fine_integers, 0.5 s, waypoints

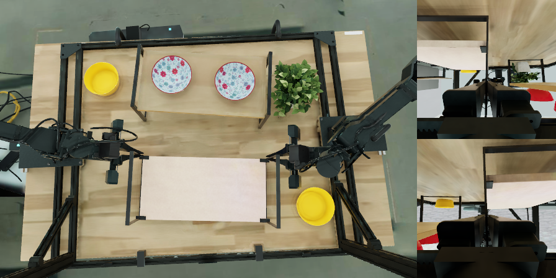R -72 -208 106, 8 90 -42, -100 8 -1, 4. L -44 189 127, -7 -89 -45, 100 -9 2, 3. Camera -185 -20 1029, 19 0 -98, -5 -100 -1
-7158,-20779,10563,-14493,15690,9162,350,-4382,18878,12687,16333,14661,-9802,313

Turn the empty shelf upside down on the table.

-7122,-20785,10170,-14438,15670,9201,0,-4347,18862,12237,16260,14616,-9850,0
